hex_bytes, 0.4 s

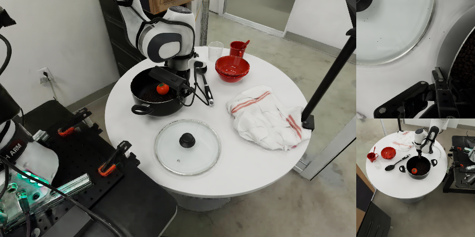R -11 566 590, -1 100 0, -76 0 65, 4. Camera 648, -3 76 65, 100 4 0

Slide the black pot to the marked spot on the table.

7FC7FD802800800800FFF
